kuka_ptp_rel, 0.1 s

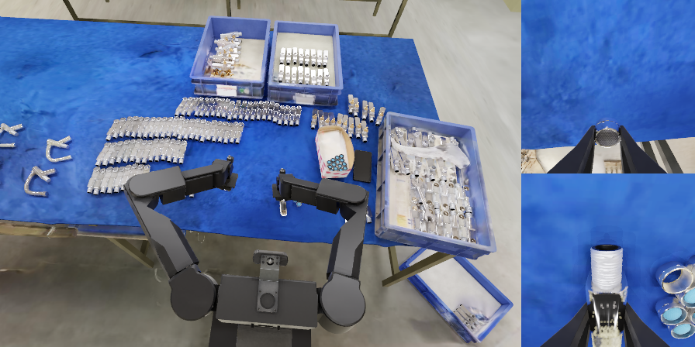R joints -81 15 103 -82 -112 -59 58, 483 -54 18, 0 0 -100, 11 -99 0, 28. L joints 99 -38 -110 99 113 48 -66, 463 197 125, 0 0 -100, -15 -99 0, 23. Camera -111 19 1220, 52 3 -86, 7 -100 1

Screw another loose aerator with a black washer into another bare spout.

R: PTP_REL {A1 -1.71, A2 0.21, A3 0.95, A4 -1.06, A5 0.21, A6 1.23, A7 1.59}
R: GRIP(18.0)
L: GRIP(14.7)
